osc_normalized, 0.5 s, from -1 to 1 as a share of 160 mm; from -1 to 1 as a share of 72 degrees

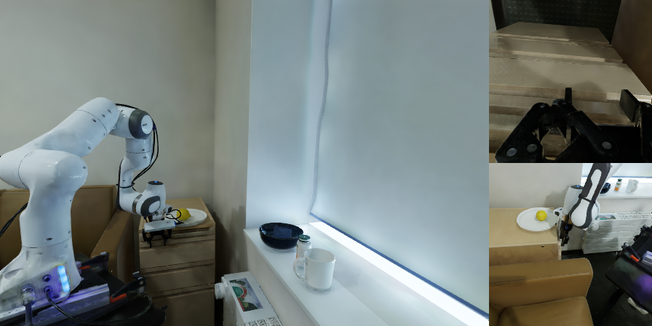R 513 276 121, 11 18 -98, -85 53 0, 60. Camera -207 -846 709, 78 61 -13, 62 -79 0

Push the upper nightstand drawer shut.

[-0.093, -0.147, 0.003, 0.002, -0.001, -0.004, -0.40]
